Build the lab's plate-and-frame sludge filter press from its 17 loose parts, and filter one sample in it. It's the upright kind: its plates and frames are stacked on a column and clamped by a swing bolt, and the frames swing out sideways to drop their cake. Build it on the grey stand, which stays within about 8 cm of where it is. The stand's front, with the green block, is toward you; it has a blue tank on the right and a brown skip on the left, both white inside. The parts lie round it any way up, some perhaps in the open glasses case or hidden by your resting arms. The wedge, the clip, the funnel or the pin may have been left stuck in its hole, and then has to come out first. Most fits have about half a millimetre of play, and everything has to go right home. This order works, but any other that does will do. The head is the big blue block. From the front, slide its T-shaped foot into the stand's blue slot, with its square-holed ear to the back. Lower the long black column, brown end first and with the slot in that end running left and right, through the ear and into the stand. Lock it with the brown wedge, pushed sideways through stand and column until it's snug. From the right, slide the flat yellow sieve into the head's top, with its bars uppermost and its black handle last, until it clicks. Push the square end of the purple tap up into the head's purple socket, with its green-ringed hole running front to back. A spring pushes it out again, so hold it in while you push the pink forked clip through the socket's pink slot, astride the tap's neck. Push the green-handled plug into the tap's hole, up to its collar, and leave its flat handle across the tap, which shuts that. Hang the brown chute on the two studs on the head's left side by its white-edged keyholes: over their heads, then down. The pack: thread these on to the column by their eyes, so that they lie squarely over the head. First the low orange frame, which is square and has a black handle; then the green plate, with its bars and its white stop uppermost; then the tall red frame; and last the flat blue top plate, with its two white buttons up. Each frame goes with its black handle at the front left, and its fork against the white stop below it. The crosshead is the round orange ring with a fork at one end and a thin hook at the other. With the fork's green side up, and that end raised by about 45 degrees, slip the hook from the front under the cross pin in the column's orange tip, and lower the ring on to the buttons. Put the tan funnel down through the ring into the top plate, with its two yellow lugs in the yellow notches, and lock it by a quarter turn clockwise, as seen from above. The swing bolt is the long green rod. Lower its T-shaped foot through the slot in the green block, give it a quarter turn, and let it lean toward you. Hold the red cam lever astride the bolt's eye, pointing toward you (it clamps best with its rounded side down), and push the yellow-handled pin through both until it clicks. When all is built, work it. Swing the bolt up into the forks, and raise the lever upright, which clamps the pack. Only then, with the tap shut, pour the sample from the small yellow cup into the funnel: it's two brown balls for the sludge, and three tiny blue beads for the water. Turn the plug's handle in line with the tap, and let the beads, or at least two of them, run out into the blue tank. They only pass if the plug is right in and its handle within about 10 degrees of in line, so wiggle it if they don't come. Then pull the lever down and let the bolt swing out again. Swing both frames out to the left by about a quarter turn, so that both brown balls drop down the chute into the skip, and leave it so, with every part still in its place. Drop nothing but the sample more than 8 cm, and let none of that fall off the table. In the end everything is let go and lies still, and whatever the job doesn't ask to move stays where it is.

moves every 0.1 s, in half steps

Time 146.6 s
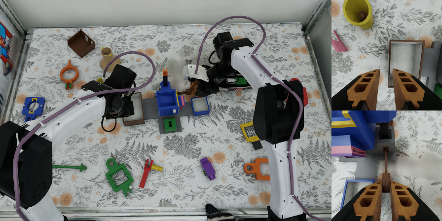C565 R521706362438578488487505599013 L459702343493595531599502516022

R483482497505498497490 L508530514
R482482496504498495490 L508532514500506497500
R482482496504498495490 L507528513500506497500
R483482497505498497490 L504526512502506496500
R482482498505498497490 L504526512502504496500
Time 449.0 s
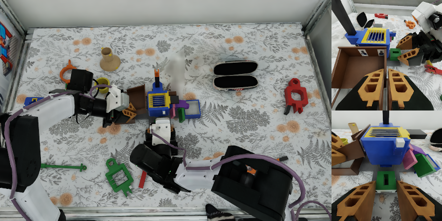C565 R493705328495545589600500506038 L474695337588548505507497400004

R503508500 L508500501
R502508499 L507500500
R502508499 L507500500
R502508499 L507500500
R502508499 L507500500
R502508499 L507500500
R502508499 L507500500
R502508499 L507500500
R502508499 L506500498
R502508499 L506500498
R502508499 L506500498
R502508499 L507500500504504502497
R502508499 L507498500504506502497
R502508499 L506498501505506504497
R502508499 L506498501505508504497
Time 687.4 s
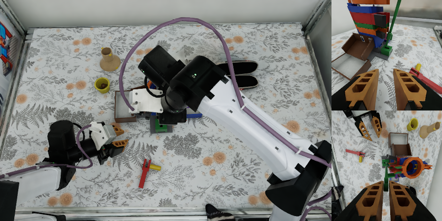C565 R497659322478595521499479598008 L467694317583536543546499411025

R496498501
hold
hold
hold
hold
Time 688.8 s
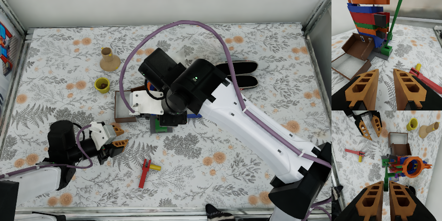C565 R498659321479595522499477597008 L467694317583536543546499411025

R505502497
hold
hold
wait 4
R500502500
R498504501
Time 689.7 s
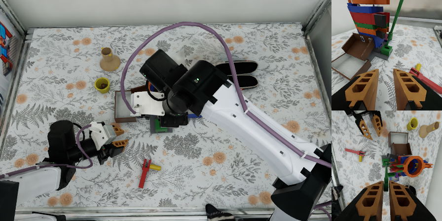C565 R498659321479595522499477597008 L467694317583536543546499411025

R498506501
R498506501
R498508501499500498492
R498510501
R498512501
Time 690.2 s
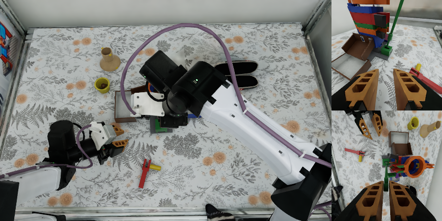C565 R498660321479595522499477597008 L467694317583536543546499411025

R498514501
R498514501
R498512501
R500514500
R500514500
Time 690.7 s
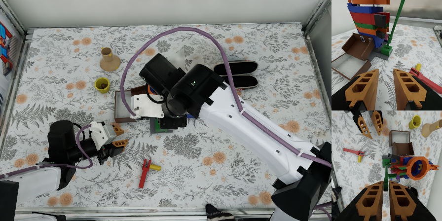C565 R498663321479595522499477597008 L467694317583536543546499411025

R500510500
R501504502
R501504502
R501504502
R501504502
R500504500
R501504502
R501504502
R500504500
R500504500
R500504500
R500504500
R500504500
R500508503499502498508
R498510504
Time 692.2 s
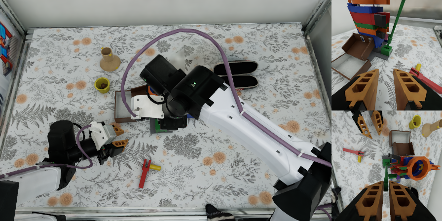C565 R498664321479595522499477597008 L467694317583536543546499411025

R498514504498504497500
R497516507497504495500
R497520507497504495500
R496522508495506493500
R494524509494504495500
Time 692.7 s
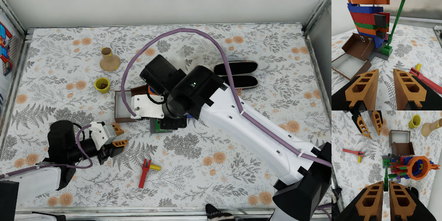C565 R498664321479595522500477597008 L467694317583536543546499411025

R494526512492504496500
R492528513490502497500
R488530514490502497500
R486530515487500499500
R487528517486500500500
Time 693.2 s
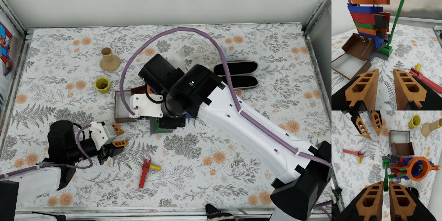C565 R497664322479595521500478598008 L467694317583536543546499411025

R488528518482500503500
R490524520482498503500
R492522520481498504500
R493522517481498504500
R493522515481496504500
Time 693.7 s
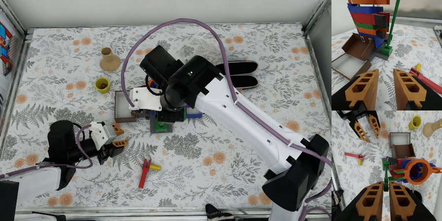C565 R496665325476596516502484599008 L467694317583536543546499411025

R492522513482496506500
R491522511482494506500
R491522511482494506500
R491522511480494507500
R493520510481494508500
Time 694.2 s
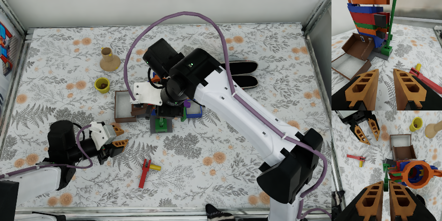C565 R495666327472595510502490600008 L467694317583536543546499411025

R495516506485496506500
R494510502489496505500
R493508500490496503500
R493510500490496503500
R494510499490496503500
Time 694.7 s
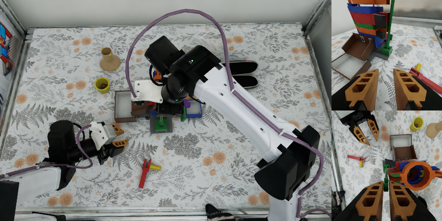C565 R495666328471595508503493600008 L467694317583536543546499411025

R496510498492496503500
R497506495494496502500
R495504493496496501500
R495504493
R497506492
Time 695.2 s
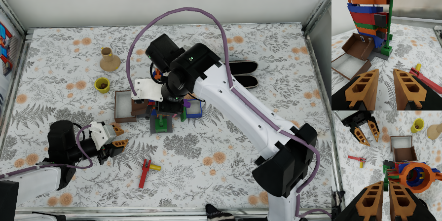C565 R495667328469595506501494600008 L467694317583536543546499411025

R500504493
R498504494
R499504496
R500504497
R502504496
R503504498
R502504496
R503504498
R500504497
R502504499
R502504499
R502504499
R502502496497506500490
R502502496498512501492
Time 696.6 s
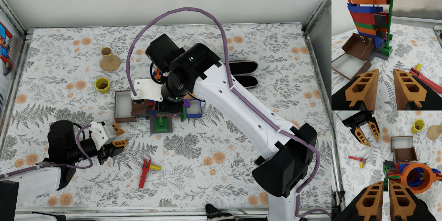C565 R494667328469595505501495600008 L467694317583536543546499411025

R502502496498524501492
R503502498498534501492
R502502499498544501492
R500502497498552501492
R500502497498556501492
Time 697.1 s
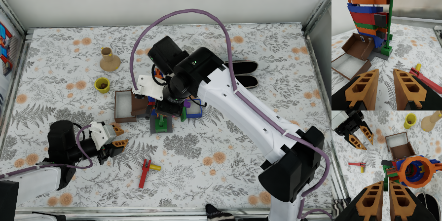C565 R495667329468594510522497598008 L467694317583536543546499411025

R499502496500560500492
R499502496500544497492
R500502497500530497492
R500502497500516497492
R501502494500510497492
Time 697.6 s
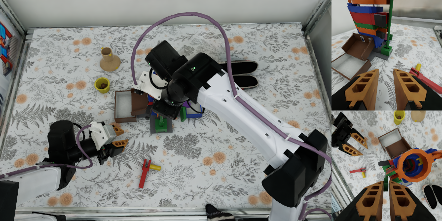C565 R495667329470594516541498591008 L467694317583536543546499411025

R503502493502508496492
R503502493502506496492
R503502493
R504502495
R503502493
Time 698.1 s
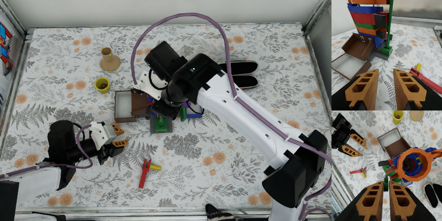C565 R495667329470594516543498590008 L467694317583536543546499411025

R504502495
R504502495
R503502493
R503502493
R502502496
R502502496
R502502496
R502502496
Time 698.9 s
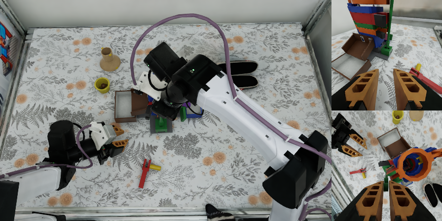C565 R495667328470594517543497590008 L467694317583536543546499411025

R503502498
R503502498
hold
R502500496503516498492
R498500494503532498492
R499500496504546499492
R500500500503552500492
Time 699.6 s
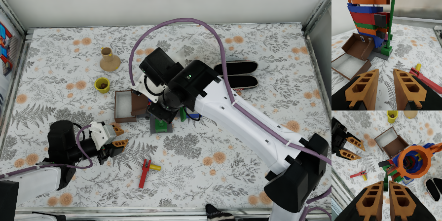C565 R494667327474594523554495584008 L467694317583536543546499411025

R503500500501556504492
R504500502501558504492
R504500502501560504492
R505500504500560503492
R505500504501560504492
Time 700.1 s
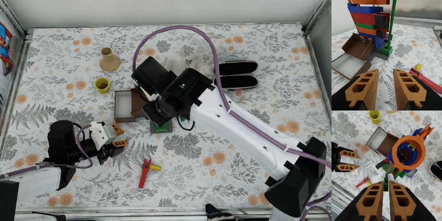C565 R494667326480593530577496564008 L467694317583536543546499411025

R505498507501560504492
R503498508501560504492
R503498508501560504492
R500498507502560503492
R500498507502560503492
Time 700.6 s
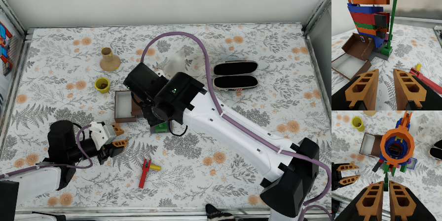C565 R494667326490593536595498531008 L467694317583536543546499411025

R500498507502560503492
R502498506501560504492
R502498496508544504492
R501500484517528503492
R503502476524514503492
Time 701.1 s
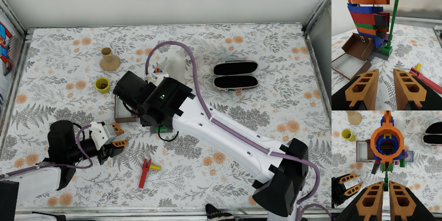C565 R494667324498590543600499505008 L467694317583536543546499411025

R502504472527508503492
R503504473525504504492
R501504474525504504492
R501506477525502504492
R501506477524502503492
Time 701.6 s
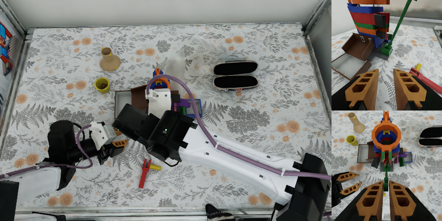C565 R494669319498582557600500504008 L467694317583536543546499411025

R501502487517502503492
R500502490515502504492
R500502490513502505492
R500502490515502504492
R499502491515502504492
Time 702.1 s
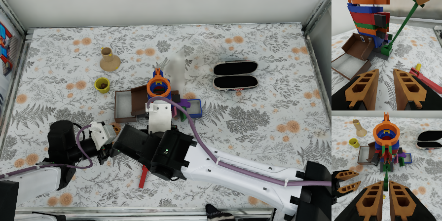C565 R494671315498574567600500504008 L467694317583536543546499411025

R499504491515502504492
R500504493516502506492
R499500496512502506492
R500498500506502505492
R499494506
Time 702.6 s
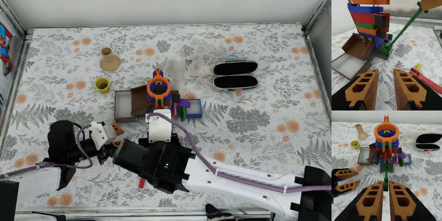C565 R494672312498569572600499504008 L467694317583536543546499411025

R501494504
R501494504
R501494504
R501494504
R501494504
R500496503
R500496503
R498496501
R497496502
R497496502
R497496502
R498496501
R497496502
R495496503501500502516 L502502489484496502510
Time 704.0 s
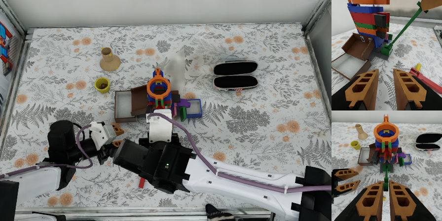C565 R494672312497569572600500504009 L467694317583536543546499411027

R493498505502500503516 L507506478469492505510
R493496505504500502513 L508508470456486507506
R498490511508502501500 L510508466449484512500
R498484514510502500500 L506512467444478515500
R500482514512504499500 L503516466442474519500
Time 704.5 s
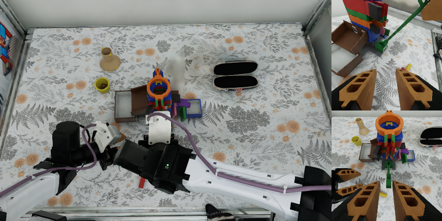C565 R493674311494572569600502506023 L470694312580546539550485415035

R501474509512504499500 L499520461442472522500
R502468503513504498500 L498522460443468526500
R503460493513504498500 L497520458448466530500
R506452488513506498500 L496518456452462532500
R508440477513504498500 L491516457457458536500
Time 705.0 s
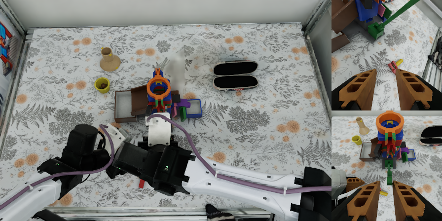C565 R493674309494573568600503506023 L473697303568567530563469429035

R509428471513504498500 L489514457464454538500
R519428479510504510513 L489510457473452541500
R527430486506506523513 L487508458481448543500
R537442496500504534507 L484506460493444542500
R537464496494502539500 L482504461503440542500
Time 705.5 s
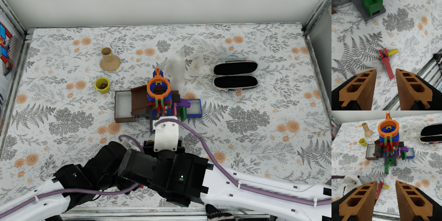C565 R496667303486573567599513506035 L477701290544585528582476448035

R527478500489500547500 L479504464520440538500
R516478506488498553500 L480504468532440534500
R508474504487496558500 L477502475542444524500
R501468504489496560500 L480494485549446514500
R498466504489494560500 L484484492557454501500
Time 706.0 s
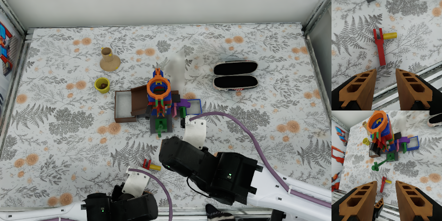C565 R504668302465574557591541503035 L479705277522585547593497463035

R495466503489494560500 L488478494561460493500
R498466504488494563500 L487474509550468491500
R497462502488494563500 L485472523536474492500
R495458503489494564500 L483470532525480494500
R494454502489492564500 L483474527522486499500
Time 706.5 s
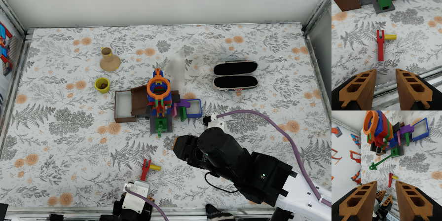C565 R509669302443567548574567495035 L480705274520575563596498473035

R494454502490492566500 L485478523517490503500
R496452501490492566500 L485480520515492504500
R496448501490490566500 L486482518513496505500
R496444501493490566500 L489486513511498505500
R497442500493490566500 L496488508507498503500
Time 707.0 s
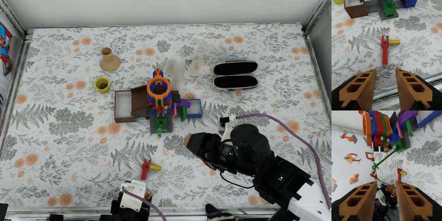C565 R513669302423550540548586483035 L478703277517571569597501476035

R500442497495488565500 L500492503
R494440499502490550500 L501494502
R494436499505490548500
R494436499505490548500
R502444503504494544500
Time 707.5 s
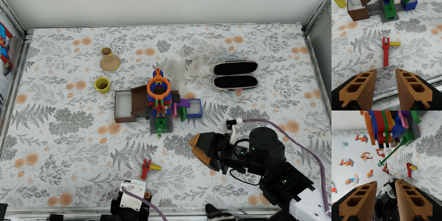C565 R515668301412531535523594474035 L478702277516570570597501477035

R506446501503494545500
R506442501505494545500
R508446501504494544500
R502448503507496534500
R497448502512496523500
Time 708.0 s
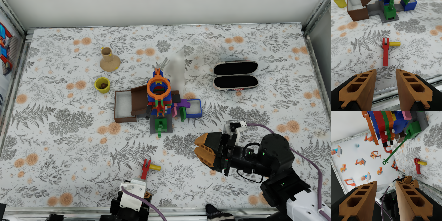C565 R517667301407515532504594468035 L478702277516570570597501477035

R495450503516496516500
R496460505515498511500
R497468507513500508500
R499474508512502506500
R500478507510502503500
